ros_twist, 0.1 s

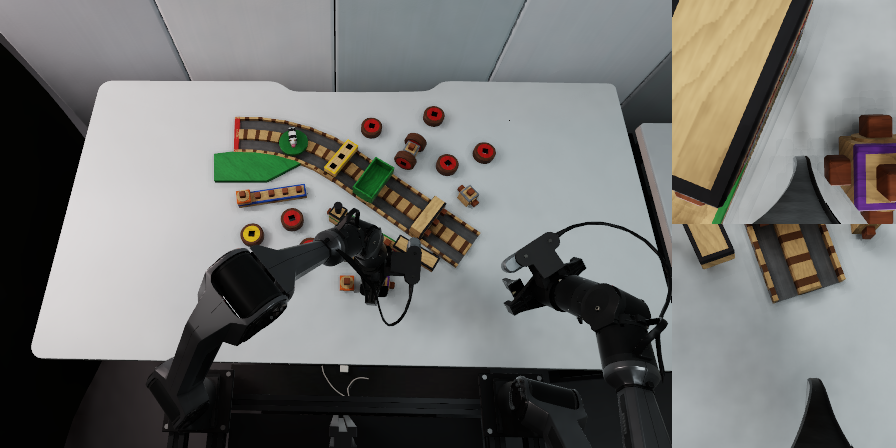R 213 -291 168, 46 16 -88, 53 -84 13, 48. L 239 -51 28, -3 -25 -97, -99 12 0, 56. Camera -5 37 954, 37 1 -93, 2 -100 0

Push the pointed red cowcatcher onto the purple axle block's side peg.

right_twist: {linear: {x: 0.061, y: 0.102, z: -0.019}, angular: {x: -0.55, y: 0.09, z: 1.28}}
right_gripper: {position: 0.047}
left_twist: {linear: {x: -0.009, y: 0.024, z: 0.041}, angular: {x: 0.04, y: 0.06, z: 0.00}}
left_gripper: {position: 0.056}
